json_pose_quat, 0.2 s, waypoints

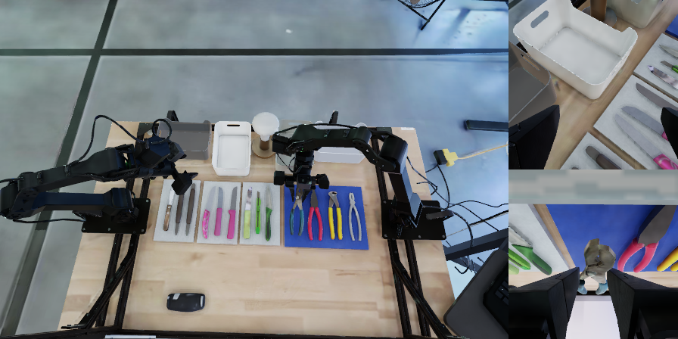R 57 -116 62, -65 5 -76, -7 -100 -1, 29. L 115 235 190, 40 -58 -71, -82 -57 0, 72. Camera -290 25 1024, 43 1 -90, 2 -100 0
{"right": {"position": [0.057, -0.116, 0.062], "rotation": [0.017, -0.938, 0.029, 0.344], "gripper": 0.029}, "left": {"position": [0.115, 0.235, 0.190], "rotation": [0.176, 0.820, -0.427, 0.338], "gripper": 0.072}}

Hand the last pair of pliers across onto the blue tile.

{"right": {"position": [0.057, -0.118, 0.058], "rotation": [0.014, -0.940, 0.022, 0.341], "gripper": 0.000}, "left": {"position": [0.120, 0.245, 0.191], "rotation": [0.178, 0.813, -0.441, 0.336]}}
